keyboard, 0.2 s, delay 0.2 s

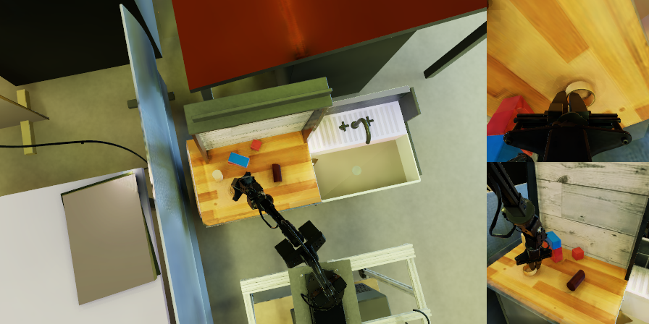R -12 1197 104, -29 95 16, -45 1 -89, 6. Camera 1220, 0 99 15, 100 0 0

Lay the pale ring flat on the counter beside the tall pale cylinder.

> a1 s1 z15
